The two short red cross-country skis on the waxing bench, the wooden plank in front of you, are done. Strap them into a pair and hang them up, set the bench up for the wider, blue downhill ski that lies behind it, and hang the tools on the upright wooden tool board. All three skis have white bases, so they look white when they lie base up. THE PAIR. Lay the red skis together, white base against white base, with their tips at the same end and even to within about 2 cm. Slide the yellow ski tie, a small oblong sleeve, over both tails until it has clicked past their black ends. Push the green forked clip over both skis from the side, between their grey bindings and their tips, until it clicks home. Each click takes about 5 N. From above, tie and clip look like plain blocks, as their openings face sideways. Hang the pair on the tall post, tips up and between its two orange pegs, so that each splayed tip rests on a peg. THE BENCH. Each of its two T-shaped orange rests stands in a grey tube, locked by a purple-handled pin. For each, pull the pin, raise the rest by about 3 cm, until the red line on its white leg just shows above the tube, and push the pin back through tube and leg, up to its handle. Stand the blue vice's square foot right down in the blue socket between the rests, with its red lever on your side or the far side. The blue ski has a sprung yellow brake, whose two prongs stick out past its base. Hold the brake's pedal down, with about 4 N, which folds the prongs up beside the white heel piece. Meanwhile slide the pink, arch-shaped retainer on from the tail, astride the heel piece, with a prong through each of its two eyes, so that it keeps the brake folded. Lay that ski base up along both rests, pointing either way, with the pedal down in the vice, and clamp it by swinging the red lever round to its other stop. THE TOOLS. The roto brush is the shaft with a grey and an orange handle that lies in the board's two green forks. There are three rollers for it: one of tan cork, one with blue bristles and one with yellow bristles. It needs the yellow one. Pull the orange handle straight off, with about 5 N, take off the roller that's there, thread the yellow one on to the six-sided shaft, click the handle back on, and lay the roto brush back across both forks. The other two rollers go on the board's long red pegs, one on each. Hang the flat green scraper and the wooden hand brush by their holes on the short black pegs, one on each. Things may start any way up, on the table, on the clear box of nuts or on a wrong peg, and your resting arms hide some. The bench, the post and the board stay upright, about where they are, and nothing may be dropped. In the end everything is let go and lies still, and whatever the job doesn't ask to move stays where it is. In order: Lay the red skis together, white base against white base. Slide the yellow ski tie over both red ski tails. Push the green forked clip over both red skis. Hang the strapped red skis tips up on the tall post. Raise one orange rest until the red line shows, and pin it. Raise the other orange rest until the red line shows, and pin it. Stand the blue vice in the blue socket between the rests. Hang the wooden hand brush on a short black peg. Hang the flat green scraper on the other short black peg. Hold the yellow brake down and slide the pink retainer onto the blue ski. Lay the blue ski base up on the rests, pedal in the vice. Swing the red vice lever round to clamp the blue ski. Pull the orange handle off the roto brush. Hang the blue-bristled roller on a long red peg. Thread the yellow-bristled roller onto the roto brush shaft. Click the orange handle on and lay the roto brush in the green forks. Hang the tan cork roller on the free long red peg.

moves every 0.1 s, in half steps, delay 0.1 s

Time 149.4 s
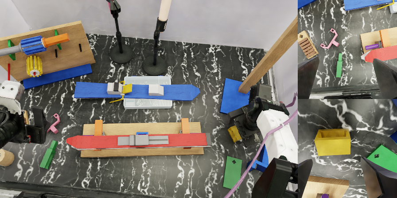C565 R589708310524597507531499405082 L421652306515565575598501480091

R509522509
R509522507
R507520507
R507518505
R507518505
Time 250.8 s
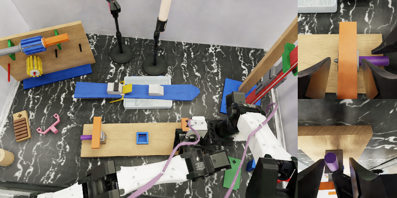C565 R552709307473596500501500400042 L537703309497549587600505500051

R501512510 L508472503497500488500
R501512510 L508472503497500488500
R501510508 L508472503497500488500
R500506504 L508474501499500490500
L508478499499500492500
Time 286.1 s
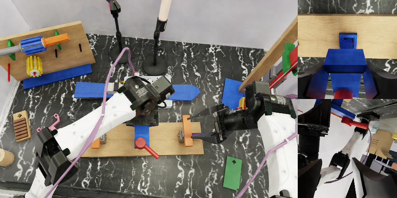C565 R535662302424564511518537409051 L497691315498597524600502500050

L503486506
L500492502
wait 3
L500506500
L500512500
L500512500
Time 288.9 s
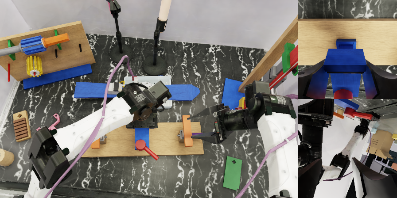C565 R535662302424564511518537409051 L498698315501597525600499499050

L502514504
L502514504
L502514504
L502512504
L502512504
L502512504
L502512504
L502512504
L500500500
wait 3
L500500500500500500524
L500500500500500500524
L500500500500500500523
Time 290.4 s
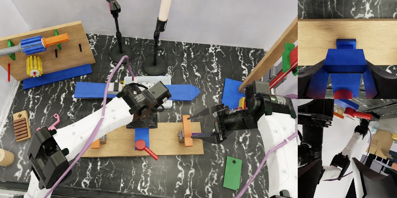C565 R535662302424564511518537409051 L498698316503596526600498499060

L491502493
L487502489495500507500
L487502489495500507500
L487504489495500507500
L489502491496500504500
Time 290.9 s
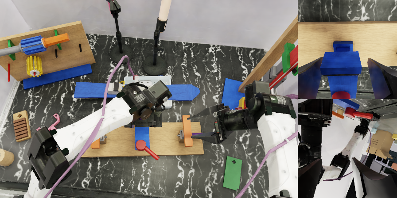C565 R535662302424564511518537409051 L499698316503596527600497499073

L493502495
L495494495
L497484492
L497462488
L500440484
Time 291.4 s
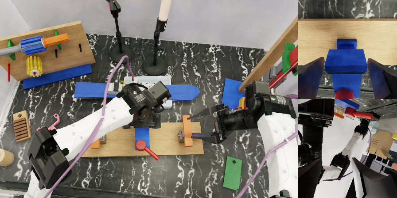C565 R535662302424564511518537409051 L497698315501597525600500499073

L482414482
L465400478504496496500
L436410473504494496500
L419418477505494495500
L409434482507492493500
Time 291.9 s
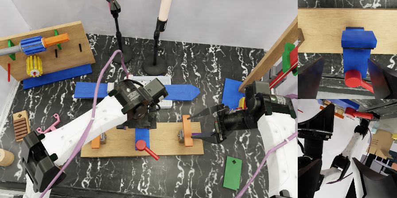C565 R535662302424564511518537409051 L492687311499597524600501500073

L402460491506492497500
L405480497504494500500
L409490501504496500500
L444492505
L447492508507500495505
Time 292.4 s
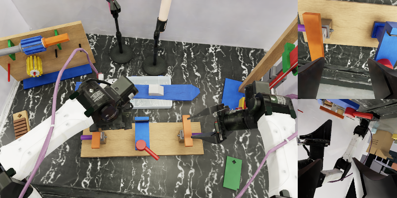C565 R535662302424564511518537409051 L472681308496597524600502508073

L443496511509500493505
L423504509507498495500
L443496513507500495500
L449496514509500493500
L449504514509502493500
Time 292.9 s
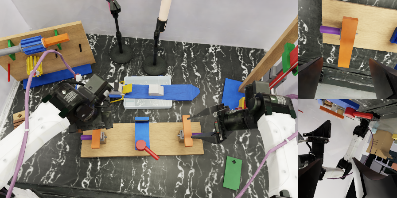C565 R535662302424564511518537409051 L457681309494597525599502513077

L429514510505500495500
L447504512505500495500
L451502514507502493500
L449508514507504493500
L433516510507504493500
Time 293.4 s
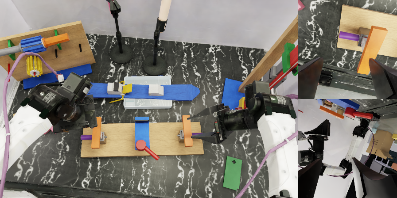C565 R535662302424564511518537409051 L444683310493596526599503517077

L449508512507502493500
L452506516509504493500
L450508518509506493500
L433518516507504495500
L449512514507504495500
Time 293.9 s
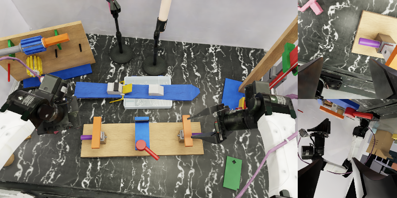C565 R535662302424564511518537409051 L430686310491596526598503521077

L454508518509506495500
L450510520509506495500
L432514522509504495500
L446510520509504495500
L450510522511506495500
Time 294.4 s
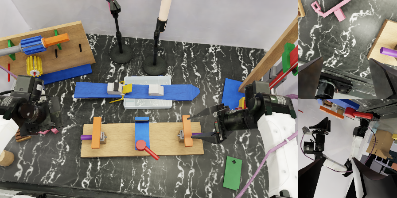C565 R535662302424564511518537409051 L415689310489596525596504526077

L448512524511508495500
L435516526511506495500
L446510524512504497500
L449514528512506497500
L445520531510508497500
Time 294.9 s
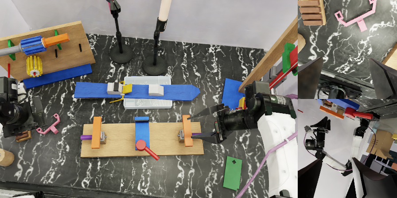C565 R535662302424564511518537409051 L402691311488596526595503530077

L431528532509506495500
L445526529508504497500
L447530530508506497500
L447530532510508497500
L437534534512506497500
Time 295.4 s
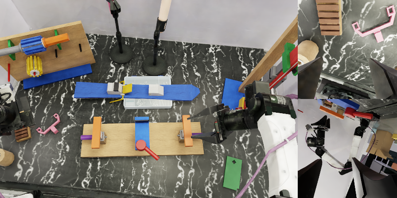C565 R535662302424564511518537409051 L390694313488595527595503532077

L445530531510504497500
L462532533510508497500
L474532535510510497500
L478534535512508497500
L477532531512506497500
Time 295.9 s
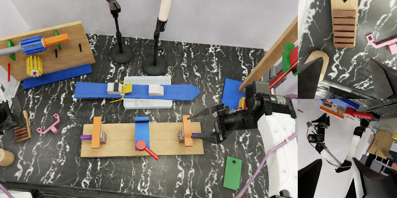C565 R535662302424564511518537409051 L380700315488595527594503533077

L481528528510506497500
L489520527510506497500
L495520527510506497500
L499520526510506497500
L499524526510506497500
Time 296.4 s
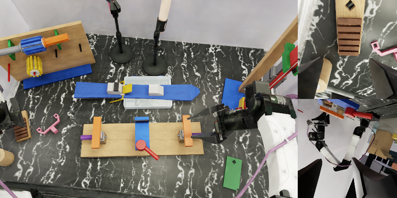C565 R535662302424564511518537409051 L377703316487595528594502534077

L499528524508506497500
L501526524508506497500
L501520522508506497500
L503514522508506497500
L502510520508506497500
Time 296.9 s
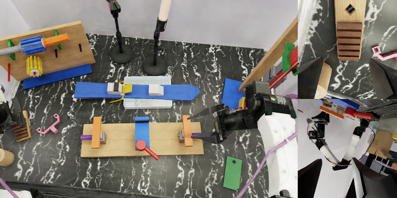C565 R535662302424564511518537409051 L377706317487595529594502533077

L502510518507506495500
L504510518505506495500
L504510518505504495500
L504508514506504497500
L501504512506502497500
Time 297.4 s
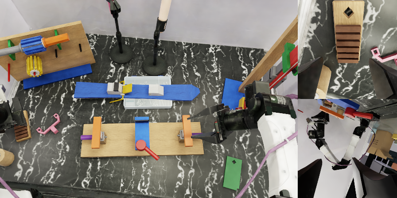C565 R535662302424564511518537409051 L377707319489595530595501532077

L501500506
hold
hold
hold
hold
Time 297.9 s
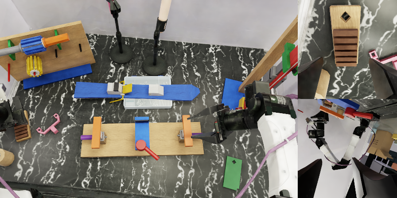C565 R535662302424564511518537409051 L377707320490594532595499531077

L498508500
L498518504
L495534511500498502500
L494544515
L494538515
L492530517502496502500
L492522519504496504500
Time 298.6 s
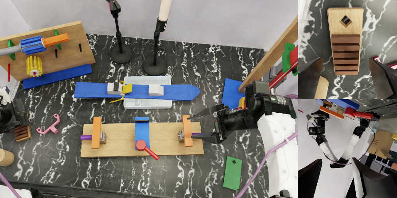C565 R535662302424564511518537409051 L377713321491595531595499531077

L492522517
L496522515
L495520513
L495518511
L495520509
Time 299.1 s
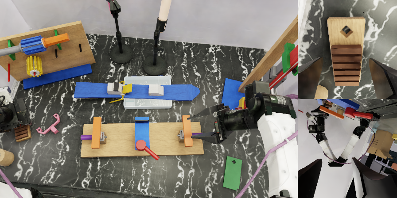C565 R535662302424564511518537409051 L376717323490594533595499531077

L497520508
L499514506
L498508504
L498502502
hold
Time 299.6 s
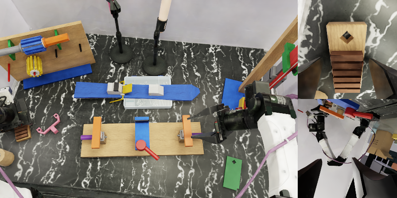C565 R535662302424564511518537409051 L375720324490594533595499531077

hold
hold
L500502500498498500460
L500502500498498500460
L500502500500500500460
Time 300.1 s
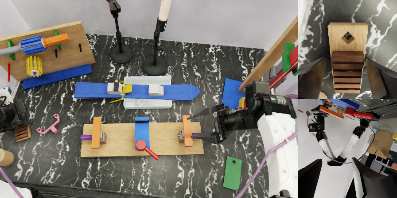C565 R535662302424564511518537409051 L375720324489594533594499533059

L500500502500500500460
L502500502500500500460
L500500502500500500460
L500482496
L501464494
L509442491506500501490
L519420490512502503490
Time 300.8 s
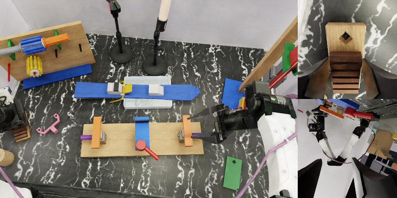C565 R535662302424564511518537409051 L375720324489594533594499533052

L536406502527502509490
L552406516542504513490
L565424525548502515490
L561436537552500516490
L548440553556498518490
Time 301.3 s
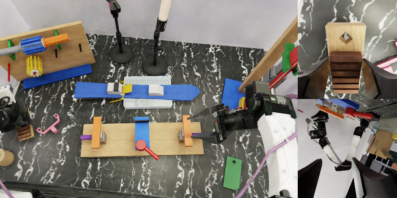C565 R535662302424564511518537409051 L385708323486588546595499531052

L542436566561496519490
L537432574565496521490
L538426580569496520490
L536424584571496520490
L534420587573494520490
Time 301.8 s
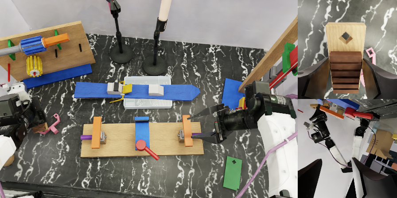C565 R535662302424564511518537409051 L396705331481571568596500528052

L535414591575494519490
L535412593575494519490
L535416593575494517490
L537420590573492518490
L539416588575492517490
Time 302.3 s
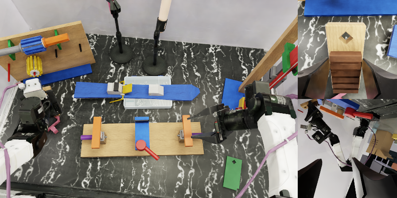C565 R535662302424564511518537409051 L407701344476544587597502525052

L540408586577494517490
L540406582577494517490
L535406572574494515490
L525404559566494512490
L515398559559496507490
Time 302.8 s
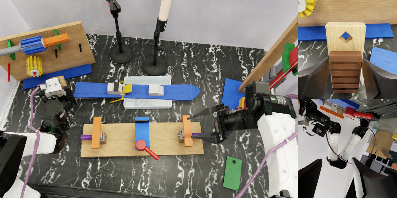C565 R535662302424564511518537409051 L417702356475518595597506525052

L507392560555496504490
L505402556547498503490
L503424546537498504490
L502438534529498505490
L500442530525498503490
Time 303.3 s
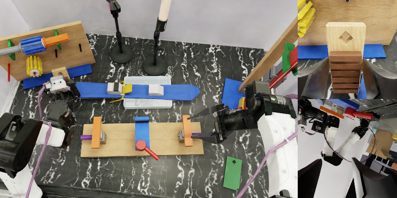C565 R535662302424564511518537409051 L419697364474500597596504526052

L496442531522498501490
L494444533520500502490
L492448533520500500490
L493452529518500502490
L493454525516500502490
